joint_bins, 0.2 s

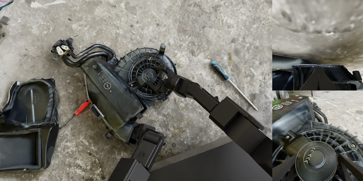R joints -39 -7 31 -15 0 21 -16, 562 60 126, 64 65 -40, 71 -70 0, 72. L joints 28 -20 -73 67 -30 -59 -51, 346 204 41, 34 40 -85, -77 64 -1, 0. Camera 373 196 1465, 11 -4 -99, -34 -94 0

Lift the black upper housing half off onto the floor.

128 128 128 128 128 128 128 77 128 128 128 128 128 128 128 0
